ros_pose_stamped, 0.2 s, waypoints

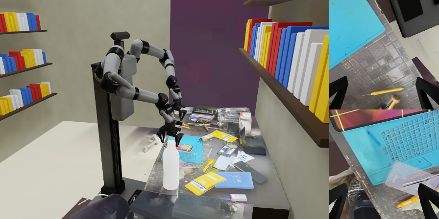R 439 -214 85, 0 0 -100, 98 -19 0, 90. L 373 100 109, -2 -8 -100, -91 41 -1, 89. Base. Camera 829 -1356 725, -33 88 -34, 94 35 0
right_pose: {position: {x: 0.4391, y: -0.2135, z: 0.0852}, orientation: {x: 0.771, y: 0.637, z: -0.001, w: 0.001}}
right_gripper: {position: 0.0896}
left_pose: {position: {x: 0.3733, y: 0.1004, z: 0.1085}, orientation: {x: 0.541, y: -0.840, z: 0.029, w: 0.033}}
left_gripper: {position: 0.0892}
base: {forward: 0.0000, left: 0.0000, turn_left: 0.000}

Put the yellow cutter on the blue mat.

right_pose: {position: {x: 0.4390, y: -0.2135, z: 0.0852}, orientation: {x: 0.771, y: 0.637, z: -0.001, w: 0.001}}
right_gripper: {position: 0.0894}
left_pose: {position: {x: 0.3732, y: 0.1004, z: 0.1084}, orientation: {x: 0.541, y: -0.840, z: 0.029, w: 0.032}}
base: {forward: 0.0102, left: -0.0008, turn_left: -0.001}
